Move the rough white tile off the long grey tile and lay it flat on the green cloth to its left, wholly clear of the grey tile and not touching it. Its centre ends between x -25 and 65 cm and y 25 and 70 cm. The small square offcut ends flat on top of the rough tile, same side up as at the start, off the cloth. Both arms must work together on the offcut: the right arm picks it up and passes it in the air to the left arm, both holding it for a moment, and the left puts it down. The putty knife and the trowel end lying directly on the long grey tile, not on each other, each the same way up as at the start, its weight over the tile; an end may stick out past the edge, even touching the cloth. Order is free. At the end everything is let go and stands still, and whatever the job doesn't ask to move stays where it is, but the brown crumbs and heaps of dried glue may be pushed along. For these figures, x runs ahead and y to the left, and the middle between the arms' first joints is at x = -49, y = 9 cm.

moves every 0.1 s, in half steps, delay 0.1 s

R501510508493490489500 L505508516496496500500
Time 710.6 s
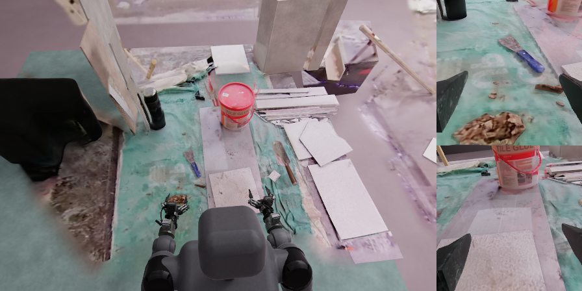C557 R552809386477524594597501523088e589787226 L447815378506530595600501493089e434787216

R505520514488478479500 L509516533494492499500
R510512523488474475500 L516516544494490497500
R512516523488476475500 L514518541492490497500e499538554
R512516525488474475500 L516516544492490497494e489534557
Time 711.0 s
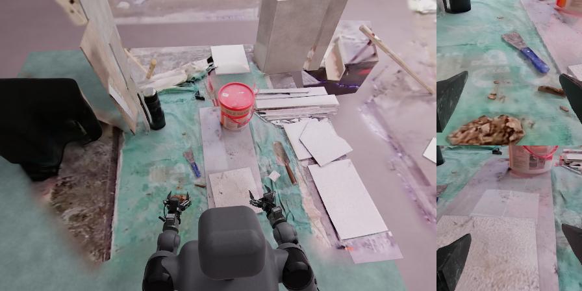C557 R553813388469535588593493535088e599787232 L448817383502533594600500498089e437793221

R512518523488474475500e593480580 L518518544494492499494
R514516525488476475500e593472584 L518518542494492497494
R510520523486474475500 L514520541492490497500
R508518523488474475500 L514518543492490497500e492528566
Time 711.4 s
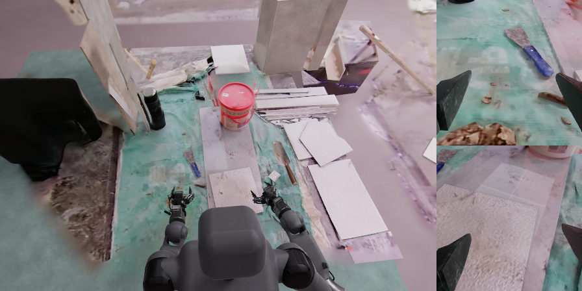C557 R555818392460551576582482555088e618783250 L451821392494539592600499507083e439801234

R510518525488474475500 L516520544492490497500e480524569
R510520523486474475500e571446603 L516520544492492501500
R512518525486474475500e567436606 L518520542492492499500
R512520523486474473500 L516518542494492497495e506518565
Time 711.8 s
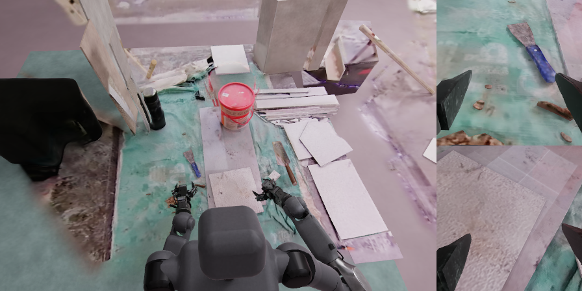C557 R555822395457564564568477569088e630776266 L453825399488544589599498514082e440806245

R512520525488474473500 L514520543492490497495e496514568
R510518525488474475500 L514520543492492499494
R512518525486476475500 L518518544494492499500
R512518527486476475500e504466593 L514522541492490499500
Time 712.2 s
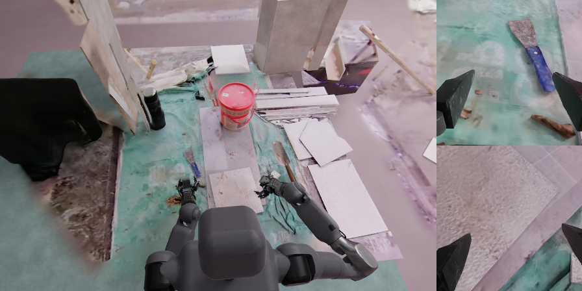C557 R557828398460579546546474585088e637766287 L456829409482549585598497522077e443809260

R510516529488476477500e496472590 L514522541492490499500e502506570
R514516529488474475500 L512520543492490499500e490502573
R510516527488474477500 L512518545492492501500
R504516526488476477500 L516518544492492499495
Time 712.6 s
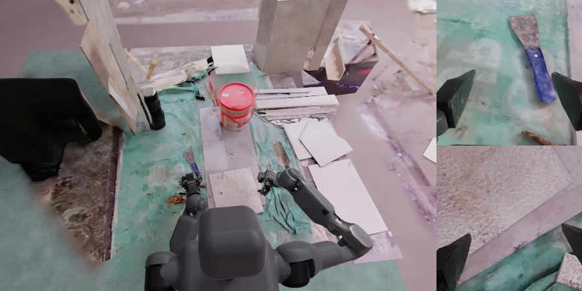C557 R560833402468590530524477594088e636761305 L458833417476554581595498530076e446810273

R504518526486476477500 L514522541492490497495e510496565
R502518526486474477500 L512522541492490497495e500492570
R506518529486476477500 L510518543492492501500
R504516522488478479500 L513518539492492499500
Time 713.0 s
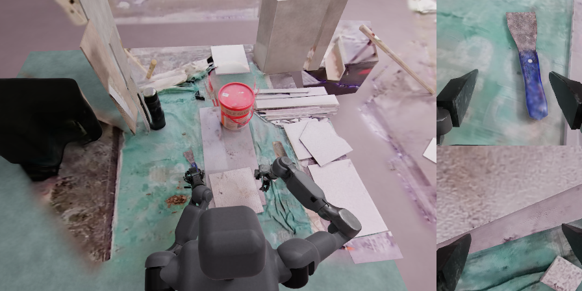C557 R562837405479596517505484599088e630761318 L460837424472558576593498536071e449810284

R502512520489482483500 L511516533494492499500e503488556
R501510516491484485500 L504514526494492499500e484486551
R499506512497492492500e489474533 L503506516
R499504508497494494500e494470528 L505504512
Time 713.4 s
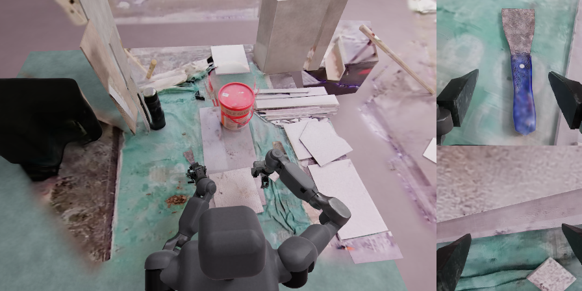C557 R562840408490599506489493599088e622760331 L462840431468562571591499541070e451808295

R511506509497492490500 L503508512498498500500e481490529
R507506511497492492500 L505506514498496500500e475486538
R499506506495492494500 L501502516498496502500
R501506508495492492500e485472531 L505506514
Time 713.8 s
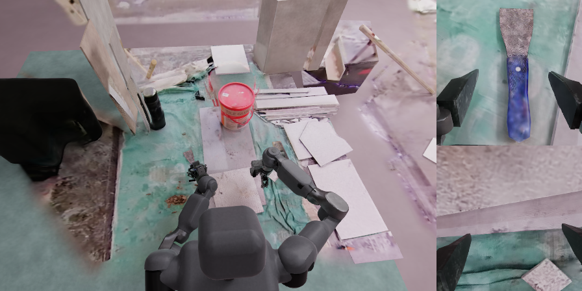C557 R563842410495600502484497599088e620756335 L463841434467564570590499543070e448806301

R501506510495492492500e485466533 L505506514498498500500e485486533
R505500508499494494500 L501504508e471484532
R502498504 L497498506
hold
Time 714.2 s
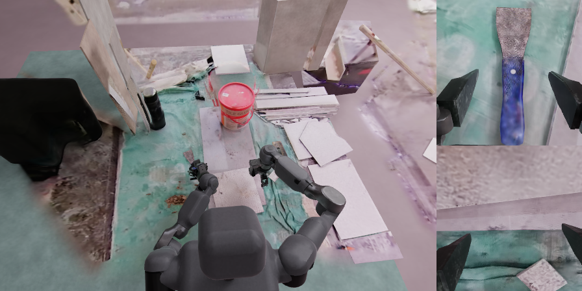C557 R563843411499600500479500598088e618752340 L464842436467565569590499545070e445804305

hold
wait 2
L493524515500500502491
L487548531500500500491
L486564523498500502492
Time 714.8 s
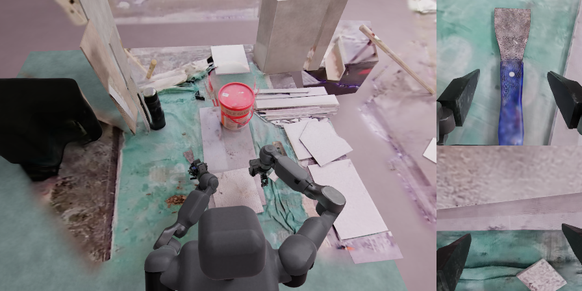C557 R563843411499600500479500598088e618752340 L463843437466564569590499544068e445803306

L491564509e476484524
L500540502e470484523
L494510501500502504460
L500498502500500500460
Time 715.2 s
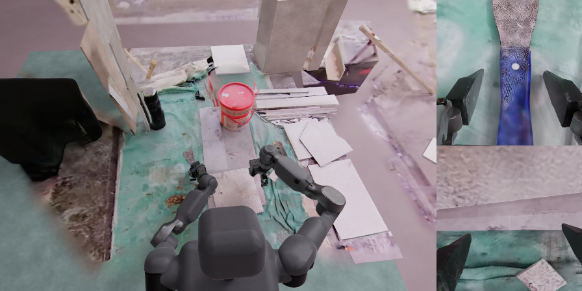C557 R563842411499600500479500598088e618752340 L462855440466565568590500545060e441801310

L502498500500500500460
L500498502500500500468
L502498502500500500469
L502498500500500500469
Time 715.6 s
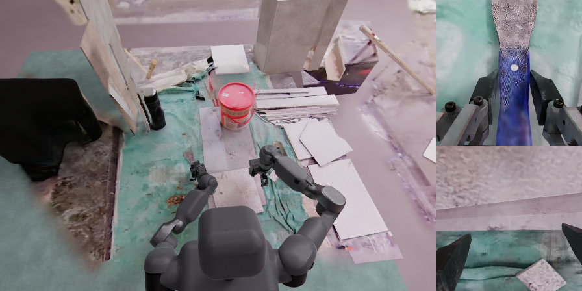C557 R563842411499600500479500598088e618752340 L462854440466565568590500544031e441800311

L500500500500500500469
L498454500
L500406500
L503420508
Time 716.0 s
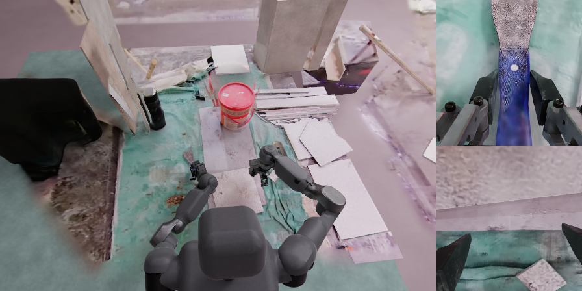C557 R563842411499600500479500598088e618752340 L461850439465566567590502544031e440800311

L503464508e485492509
Le486494505
hold
hold
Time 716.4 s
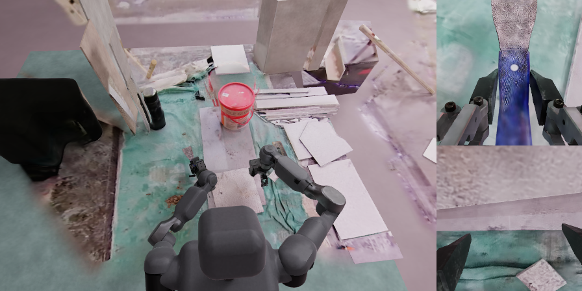C557 R563842411499600500479500598088e618752340 L461843440466565568590500544031e439799313

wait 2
L521500516500508500490
L541500532500516500490
L549502538500518500490
L547506538500516500490e486468545
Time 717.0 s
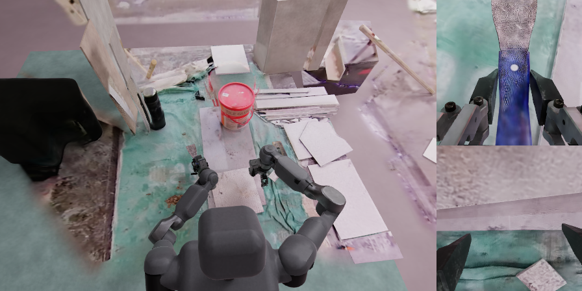C557 R563842411499600500479500598088e618752340 L467842445471564571593499538031e439797316

L545506538500516502490e484462549
L539500541500518504490
L543502540500518502490
L545504538500518502490
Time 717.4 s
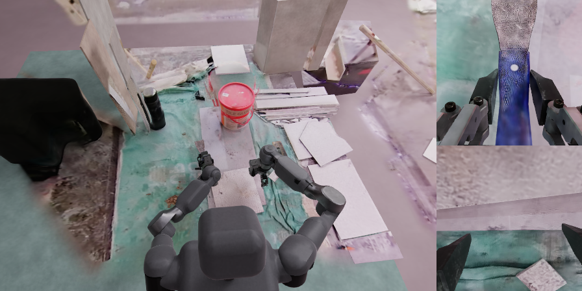C557 R563842411499600500479500598088e618752340 L478842453481564574597499526031e438791324

L543514536498518502490e505468541
L539520536498516502490e505464541
L522536528500510504490
L511554515500506502490
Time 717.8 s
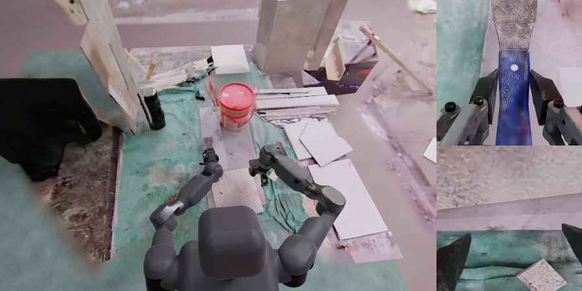C557 R563842411499600500479500598088e618752340 L487844459489564576599499514031e440786330

L500548502
L492530497
L498514500500500500523
L500508498500500500523e495492508
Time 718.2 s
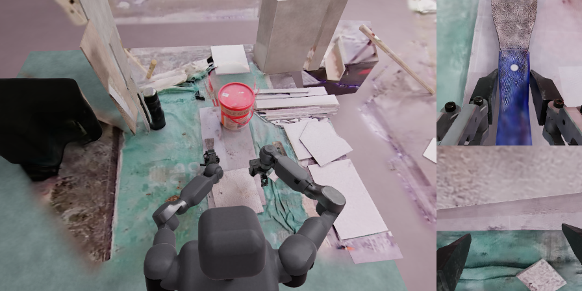C557 R563842411499600500479500598088e618752340 L488851461491564576599500512031e442786332

L496506498498500500521e495492508
L494502499500500502508
L496500502
L496502500
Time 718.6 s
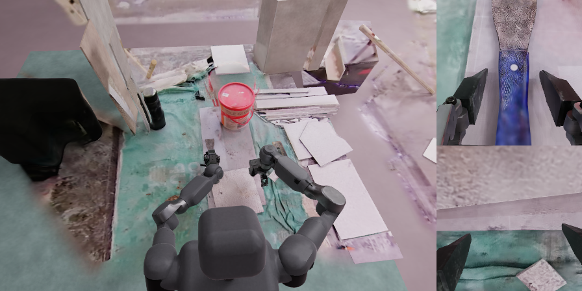C557 R563842411499600500479500598088e618752340 L489852461491564576599500512053e442785332

L498504498
hold
L498456500
L498408500
L505418506
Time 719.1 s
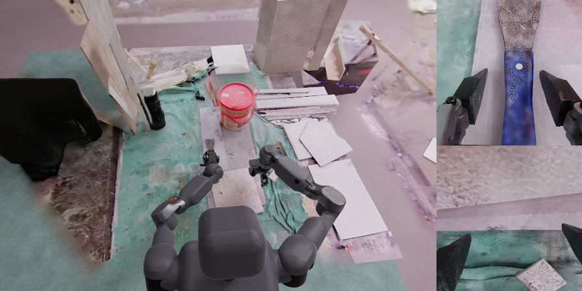C557 R563842411499600500479500598088e618752340 L487848460490565575599501513053e441785332

L511462507
hold
hold
hold
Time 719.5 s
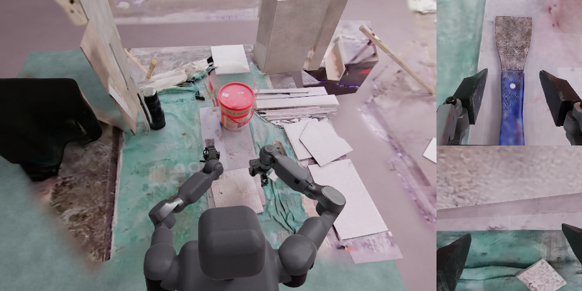C557 R563842411499600500479500598088e618752340 L488840461491564576599499512053e437783333

R498516500 L477490482
R496534500 L455478468498502502500
R495544494 L447468463500504500500
R493546491e489502509 L457464462502510498500e416486473
R492546495e489498511 L460468456500514498500e408476472
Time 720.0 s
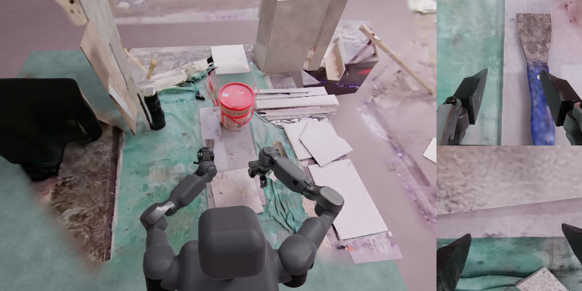C557 R562848411499600500479500598088e617754340 L479837455492565575599500510053e427784328

R496542498 L459468458502516500500
R484524497 L466466457502522500506
R472512494498496500500 L466474447498526500506
R468506495 L466476451498524502505e413448464
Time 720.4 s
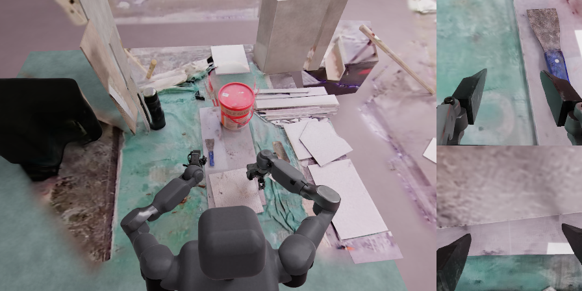C557 R560854411499600500479500598088e615754342 L469832446502565576600500498056e409778321

R452504502500488500500 L474478454500526502505e416438469
R427502506500478500500e459492537 L474476456500530502500
R421500503500478502500e457490538 L473480462500526502500
R424500501500478502500 L479484464500526502505
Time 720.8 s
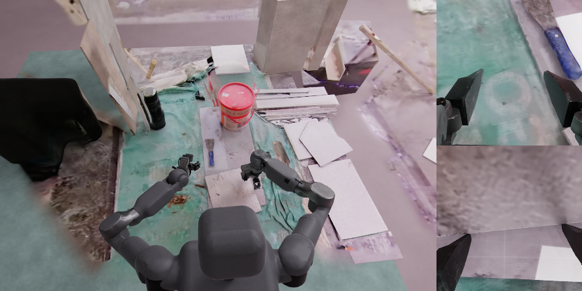C557 R551855411500600500470500595088e609754346 L462828436515567573598501479061e392767313

R428502502498476500500 L484488458498530500505e448438471
R430500500498478500500 L479488466500524502500e456440476
R424500493500480502500 L479486470500524502505
R422500491500478500500 L489490463498528500500
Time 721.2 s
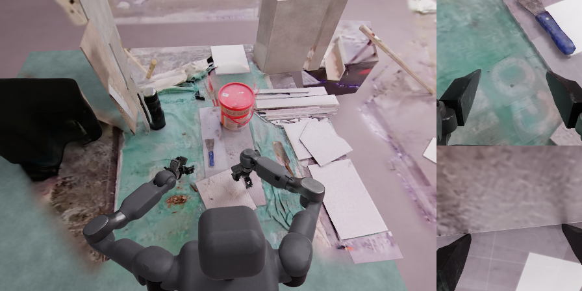C557 R539855412500600500456500590088e601754351 L458826429529567568592501461066e383757306

R429500490498478500500e455486528 L479490470500522502500
R428500478498476502500e460484525 L482492470500524502505
R432500472500474500500 L485492467498530502500
R438502471500478500500 L480494474500522502500e485462489
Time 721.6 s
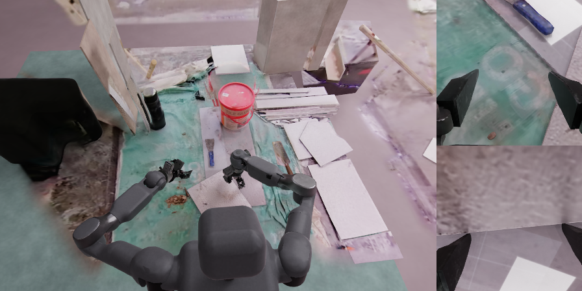C557 R526855411500600500443500582088e594752355 L455824421541568560582501443071e378750302

R436502454498480502500 L478494476500522502500e487466491
R443502443498480500500 L485496467498528502500
R451502444498484500500e483488511 L480494478498522502500
R456502434498492502500e491486507 L482496478500522502507
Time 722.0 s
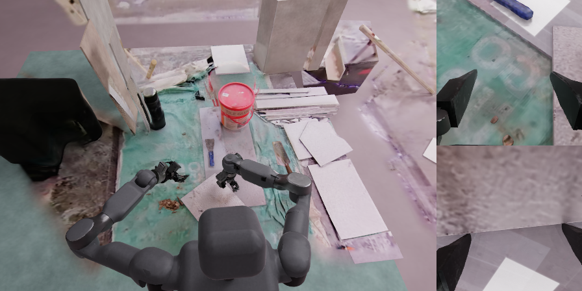C557 R516855404500600501433500575088e590752357 L452823415551569551570501429073e375744299

R464500431 L484496473500528502507
R467502435 L482498476498522502506
R457502436496500500500 L482496478498522502506
R449504435 L484496473500528500500
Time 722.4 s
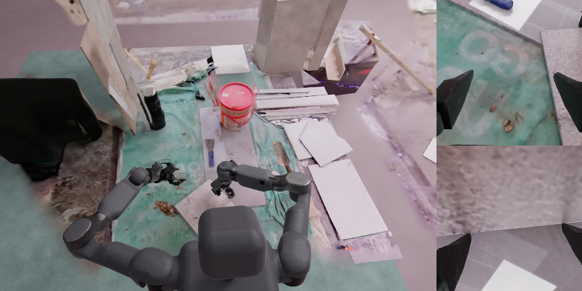C557 R510854393500600501433499574089e589751358 L450823409559570540556500417080e374741299

R445506435496498502500 L482496480500522500500
R446508433496500502500 L478484474500510502500
R453508444e469502507 L483470468
R453508444e469502507 L487466465
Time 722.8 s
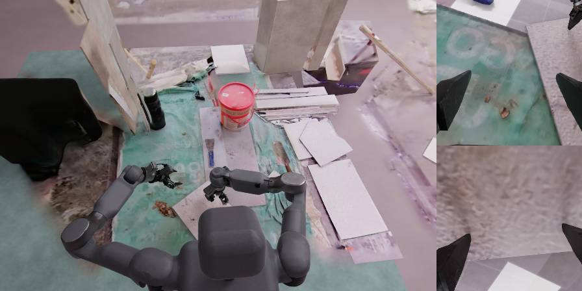C557 R501853385500600500434500575089e585752359 L446821403563571532545500411083e374739298

R500500500500500500500 L500500500500500500500
R500500500500500500500 L500500500
R516502519504512496500 L499498494
R496506496 L497496494
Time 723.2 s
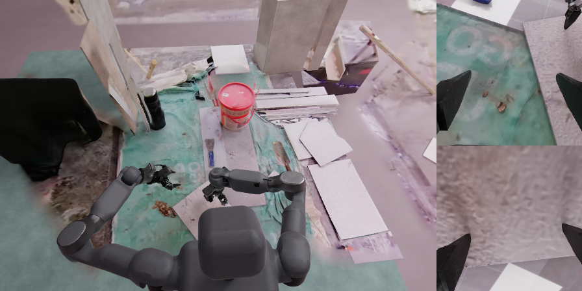C557 R500853384500600501436499577089e584751359 L445819401563571532546500411083e372738295

R497504494 L506498499
R497504494 L506498499
R497504494 L504498498
R499504494 L504498498
R500504496
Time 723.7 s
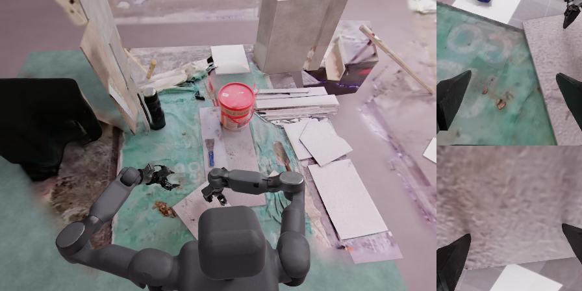C557 R500853384500600501437499577089e583751359 L444819400563571532546500411083e372737294

R500502496
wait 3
R525490514e520490498
R569470542498498502500e555472493
R587462558e565464490
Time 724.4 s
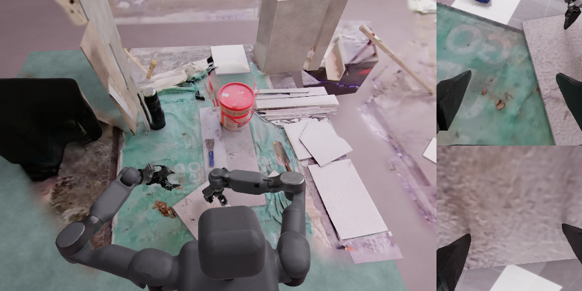C557 R500853383500600501436499577089e584751359 L445819400563571532546500411083e372737294

R554472547e537476493
R510484519
R497492506
R499492508
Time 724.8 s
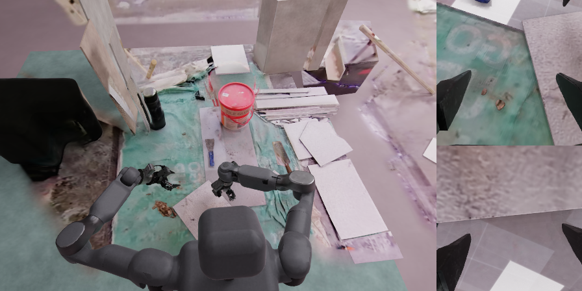C557 R511850389500600500436500577089e592747358 L445818400563571532546500411083e372737294

R499492508
R499492508
R499494506
R500496504
hold
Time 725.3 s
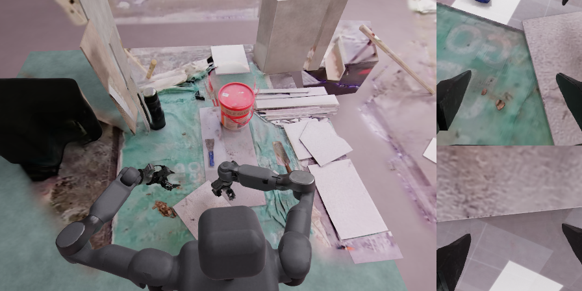C557 R511849390500600500436500577089e592747358 L445818400563571532546500411083e372737294

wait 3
R500524500
R500550500498502500500
R489544483
R474522472
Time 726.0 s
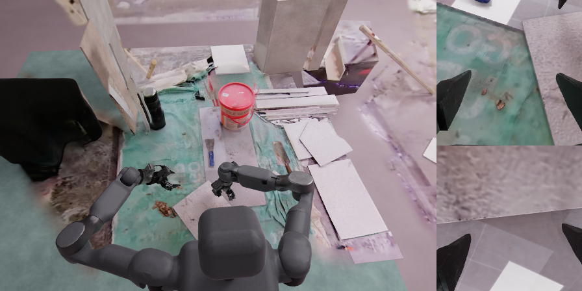C557 R511852391499600500436499577089e592748358 L445818400563571532546500411083e372737294

R455506464
R444504455e463500513
R435504444e457502512
R434502446
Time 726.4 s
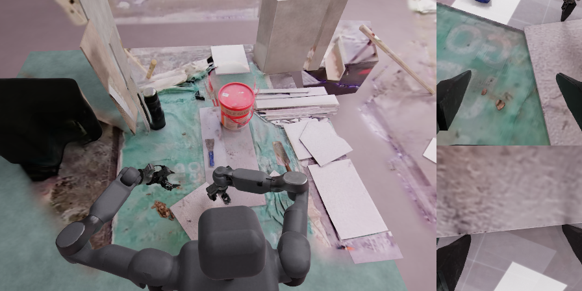C557 R504855385500600500438500578089e586750359 L445818400563571532546500411083e372737294

R444502453
R450504454
R459504460
R472504472
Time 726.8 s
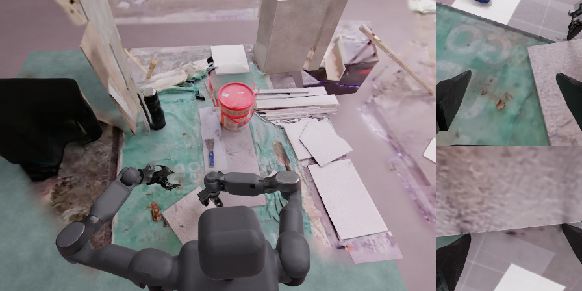C557 R494854378500600500437500578089e579752360 L445818400563571532546500411083e372737294

R478504476
R478504476
R476504474
R478504476
